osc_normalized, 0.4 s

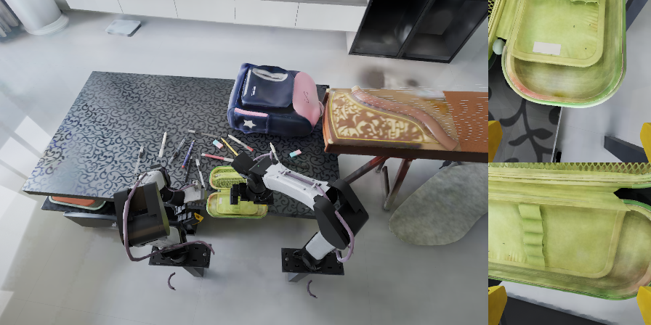R 178 -4 74, -1 17 -99, 8 -98 -17, 94. L 172 179 39, 7 -67 -74, -99 -12 2, 94. Camera -175 -9 936, 52 3 -86, 5 -100 -1

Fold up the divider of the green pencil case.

[0.000, -0.001, -0.016, 0.000, 0.000, 0.000, -1.00, -0.004, -0.003, -0.007, -0.002, -0.001, 0.000, -1.00]
